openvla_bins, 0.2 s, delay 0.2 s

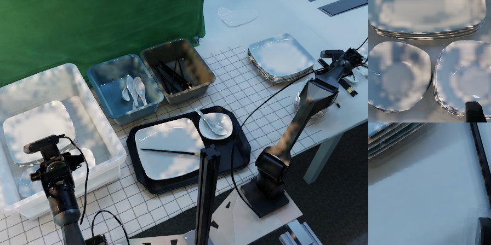R 597 -179 1521, -3 25 97, 100 -2 4, 21. L -356 112 1031, -32 -8 94, 89 -36 27, 29. Camera 1142, 0 -61 -79

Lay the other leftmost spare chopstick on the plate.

128 128 128 127 128 128 55 128 128 128 128 128 128 76
